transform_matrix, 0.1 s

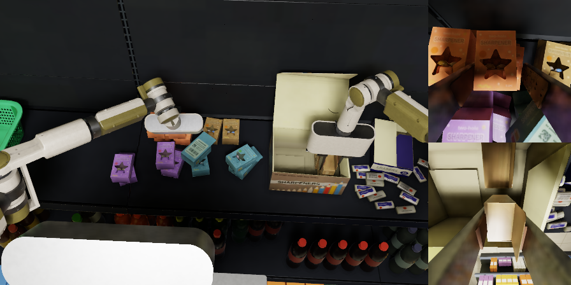R 554 -365 92, 2 0 -100, -4 -100 0, 30. L 678 64 57, 50 3 -87, 6 -100 0, 62. Camera -61 -82 1083, 56 3 -83, 5 -100 0
right matrix: 0.999 -0.043 0.023 0.554 -0.043 -0.999 0.001 -0.365 0.023 -0.002 -1.000 0.092; gripper: 0.030
left matrix: 0.863 0.062 0.501 0.678 0.055 -0.998 0.030 0.064 0.502 0.001 -0.865 0.057; gripper: 0.062

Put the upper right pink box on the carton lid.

right matrix: 0.999 -0.035 0.018 0.553 -0.035 -0.999 0.003 -0.364 0.018 -0.003 -1.000 0.078; gripper: 0.027
left matrix: 0.864 0.061 0.500 0.678 0.053 -0.998 0.030 0.063 0.501 0.001 -0.866 0.056; gripper: 0.056
